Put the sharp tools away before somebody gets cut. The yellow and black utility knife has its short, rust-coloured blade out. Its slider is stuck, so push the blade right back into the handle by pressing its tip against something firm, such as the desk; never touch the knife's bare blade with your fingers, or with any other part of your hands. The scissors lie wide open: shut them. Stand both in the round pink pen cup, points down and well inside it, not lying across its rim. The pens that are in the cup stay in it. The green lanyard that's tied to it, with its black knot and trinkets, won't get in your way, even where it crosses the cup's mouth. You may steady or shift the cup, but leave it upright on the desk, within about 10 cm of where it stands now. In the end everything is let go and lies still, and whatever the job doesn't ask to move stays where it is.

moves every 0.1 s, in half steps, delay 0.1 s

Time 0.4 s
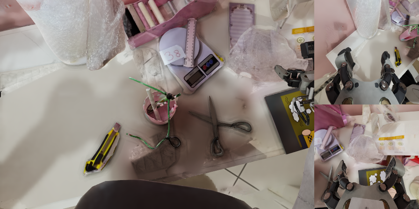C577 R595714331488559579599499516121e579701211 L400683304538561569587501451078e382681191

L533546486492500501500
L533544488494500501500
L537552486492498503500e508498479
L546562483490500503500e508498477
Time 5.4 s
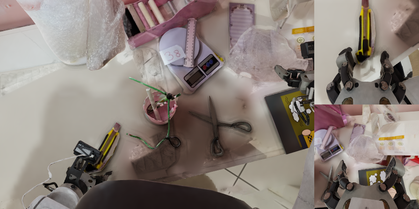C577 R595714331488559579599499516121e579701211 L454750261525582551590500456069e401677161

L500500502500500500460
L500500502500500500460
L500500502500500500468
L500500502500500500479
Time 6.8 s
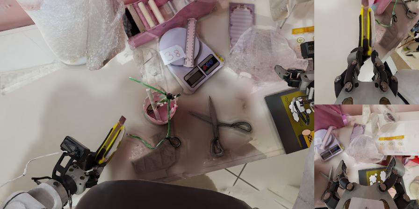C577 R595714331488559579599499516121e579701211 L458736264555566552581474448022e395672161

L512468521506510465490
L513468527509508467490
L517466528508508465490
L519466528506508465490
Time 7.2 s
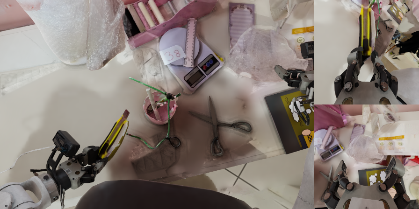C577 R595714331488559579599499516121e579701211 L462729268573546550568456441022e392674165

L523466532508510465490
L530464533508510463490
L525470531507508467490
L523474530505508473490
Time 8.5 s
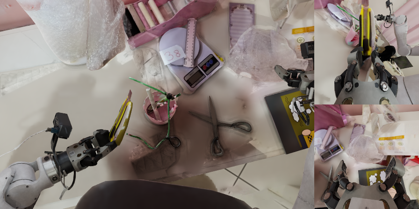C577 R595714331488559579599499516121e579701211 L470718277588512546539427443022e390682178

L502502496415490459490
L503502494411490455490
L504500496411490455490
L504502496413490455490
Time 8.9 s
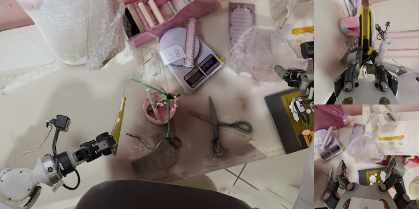C577 R595714331488559579599499516121e579701211 L470719277588513546512401504022e385679181

L502500498413488455490e517510488
L500500498411488453490e524514483
L498496500413486453490
L498500500421488460490
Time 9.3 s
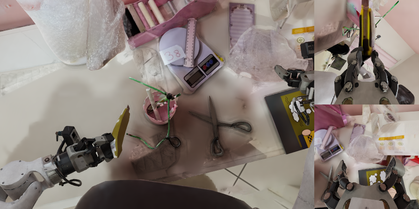C577 R595714331488559579599499516121e579701211 L470719276588512545478427564022e387681180

L500500500430490465490
L509488509454494485490
L520478516476498505490
L529466523477502512490
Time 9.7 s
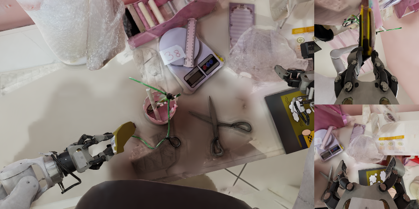C577 R595714331488559579599499516121e579701211 L471719277588518544463465586022e392684178

L535464526472502517490
L533466527472502517490
L531468525472502517490e489522566
L522480522470502517490e455504587
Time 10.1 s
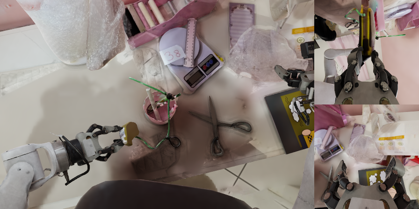C577 R595714331488559579599499516121e579701211 L477715281585538537467483593022e396689183

L519492512470506521490
L515504508476504517490
L513508509481504512490e477494567
L506524503491502507490e478490539
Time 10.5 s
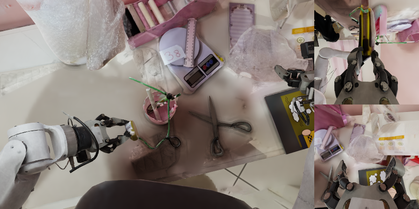C577 R595714331488559579599499516121e579701211 L480715284579555526470499595022e390690198

L500530502
L502530496
L502518496
L502516496e487490505
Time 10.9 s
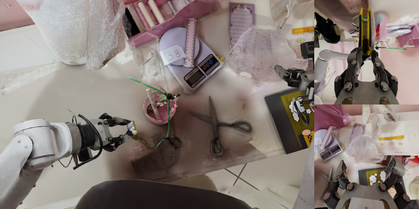C577 R595714331488559579599499516121e579701211 L481719284578557525470500595022e388689202

L500516498e485488508
L498518498
L498516498
L498514498
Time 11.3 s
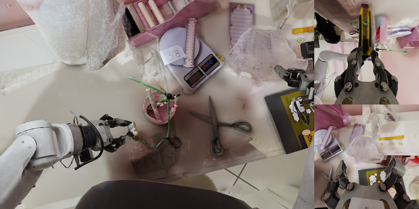C577 R595714331488559579599499516121e579701211 L481722284579557525470500595022e387688203

L500514498e490492505
L500514498e489490507
L498512498
L498508498
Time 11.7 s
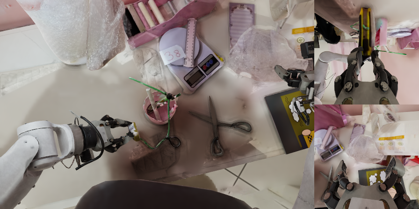C577 R595714331488559579599499516121e579701211 L481724284579557525470500595022e386687204

L498506498
L498504498
L498504498
L498504498
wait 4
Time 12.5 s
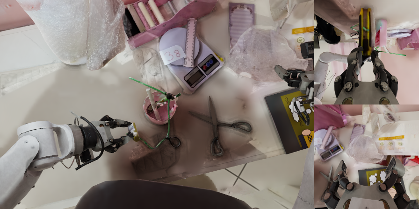C577 R595714331488559579599499516121e579701211 L481724284578557525470500595022e386687204

hold
L500504500
L500508500
L502510500
L502510500
L500512498e493494507
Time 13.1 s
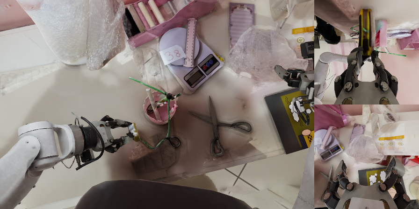C577 R595714331488559579599499516121e579701211 L481725284579556525470500596022e386687204

L500500500500500500490
L500500500
hold
hold
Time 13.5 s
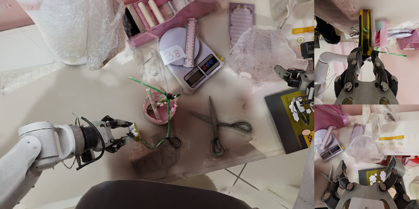C577 R595714331488559579599499516121e579701211 L481725284579556525470500596022e385686205

L500454500
L500406500
L503372508
L503372508
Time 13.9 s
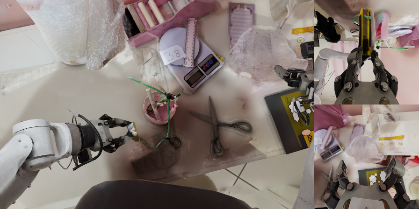C577 R595714331488559579599499516121e579701211 L481715283578557524470502595022e382684206

L503420506
L503468506506500497490
L500494502
L500494502
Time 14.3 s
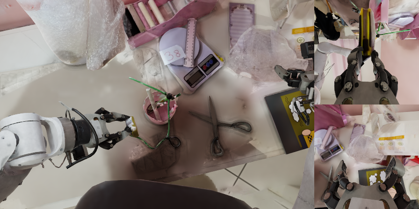C577 R595714331488559579599499516121e579701211 L481702284579557525470500595022e380682210

L502494502
L502494500
L502494500
hold
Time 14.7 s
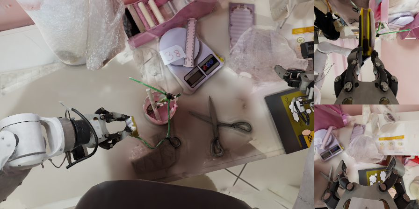C577 R595714331488559579599499516121e579701211 L481702284579556525470500595022e380682210

hold
hold
L502482502
L502464502
L511446513500498504490
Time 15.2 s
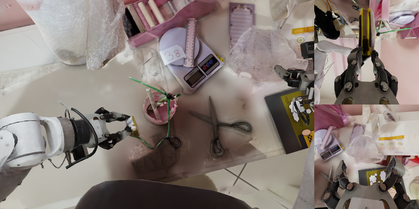C577 R595714331488559579599499516121e579701211 L482699284579556524470501595022e380682212

L520438518
L537440526502498502490
L546450533502498504490
L556466538500498504490
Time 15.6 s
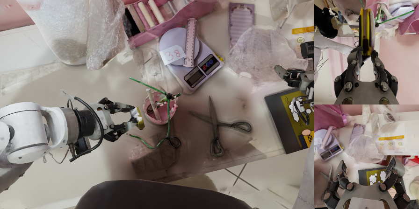C577 R595714331488559579599499516121e579701211 L486689288577558526467501594022e384683223

L561478542
L561502540500498502490
L557518540500496504490
L545542527e529504527
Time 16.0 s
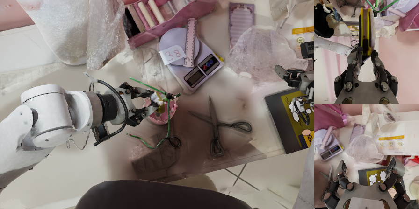C577 R595714331488559579599499516121e579701211 L498687297575560528465500594022e394686236

L532558519e513504507
L517574510496500504490
L512576503495500507490
L510578501495502511490
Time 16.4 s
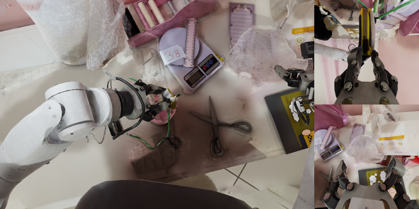C577 R595714331488559579599499516121e579701211 L504698300574561528464500593022e398688238

L510576501495502511490
L506550501495500507490
L504538500497500506490
L502540502497500506490
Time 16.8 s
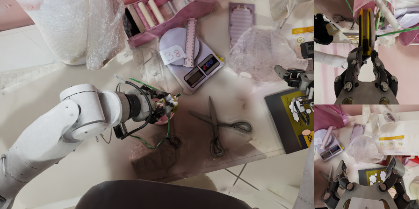C577 R595714331488559579599499516121e579701211 L505710301571566526465501594022e401690238

L502542502497500506490
L502534502497500506490
L502528500497500506490
L500516500
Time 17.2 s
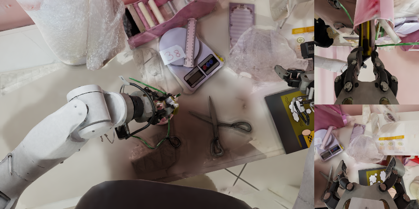C577 R595714331488559579599499516121e579701211 L506717301568569525464502593022e402690238

L500514502
L500514502500500504490
L500516500
L500512500
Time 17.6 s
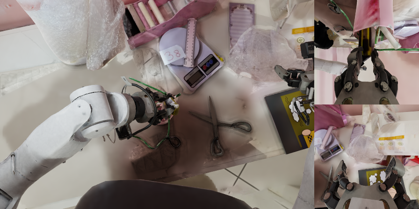C577 R595714331488559579599499516121e579701211 L506719301567571524464501593022e403691238

L500512500498500502490
L500514500
L500514500
L500510500500502502490
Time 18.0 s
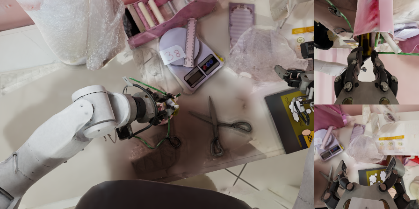C577 R595714331488559579599499516121e579701211 L506721301566571524464502593022e403691238

L500506500
hold
hold
hold
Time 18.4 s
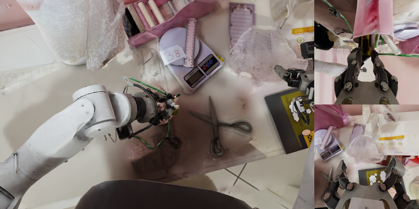C577 R595714331488559579599499516121e579701210 L506722301566572523465502594022e404691238

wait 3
R486506479494494497500 L500500500500500502529
R473512459487486493500 L500500500500500500529
R462516448483480492500 L500500500500500500524
R458518444483480490500 L498502498500500500506
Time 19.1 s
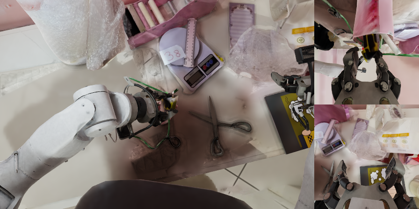C577 R591716326484565575597498522121e580701208 L506722301566572523465501594046e404691238

R461518452485482490500
R459520452483482490500e531490473 L487490495
R455522451483480490500e541484473 L477478492
R457522454485482490500 L477476494
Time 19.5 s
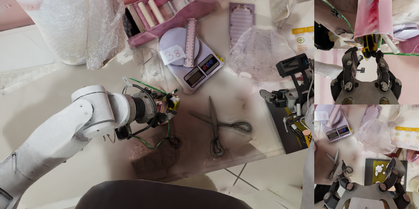C577 R583720316480574564593495535121e584701204 L505721301565572523465501594049e402690238

R453526457483482490500 L469468491
R447526457481480490500e539478492 L458460486
R452524461483480492500e550472493 L457462489
R456526462485480490500 L457464489
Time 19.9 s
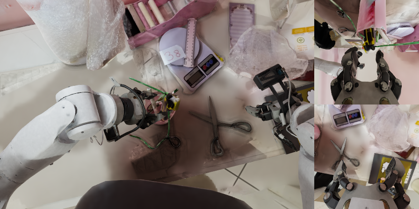C577 R573725307477583552587494548121e589698201 L498714299565572523465502594049e396688236

R448528463483480490500 L453462489
R444526468483482492500e526480515 L455464491
R441526472485482492500e530474521 L455466489
R446530469485480488500 L452466487
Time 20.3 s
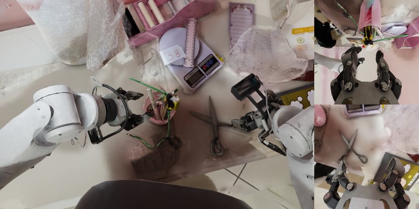C577 R563730300477589538580496559121e594695203 L489707296566572523465502594049e389684234

R445528472485480492500 L455470491
R464516486492488497500e514484523 L471482495
R471514491494492497500e523476524 L477486494
R479516490491492493500 L477484492
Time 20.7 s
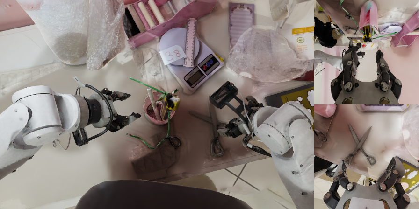C577 R553735295477593528573497568121e596692207 L482702294566572523465501594049e383679231

R471516489491490495500 L477486494
R475512493494492497500e510484523 L481490496
R479510494496494496500e520476522 L485490496
R492508497498496496500 L488492497
